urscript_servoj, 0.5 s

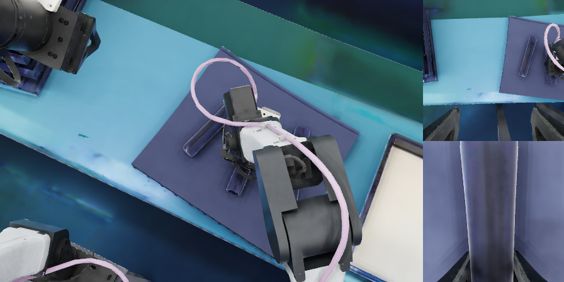R joints 38 141 81 -21 7 36, 359 24 49, 20 1 -98, 2 -100 -1, 31. L joints 12 74 92 -79 7 12, 274 271 475, 49 -2 -87, -3 -100 0, 57. Camera 65 -25 959, 30 14 -94, 43 -90 0
servoj([0.6607, 2.4557, 1.4102, -0.3621, 0.1165, 0.6287]) # right
rq_move(167) # right
servoj([0.2176, 1.2838, 1.5979, -1.3810, 0.1232, 0.2144]) # left
rq_move(91) # left

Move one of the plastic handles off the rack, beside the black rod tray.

servoj([0.6495, 2.3451, 1.3855, -0.4576, 0.1148, 0.6265]) # right
rq_move(197) # right
rq_move(94) # left
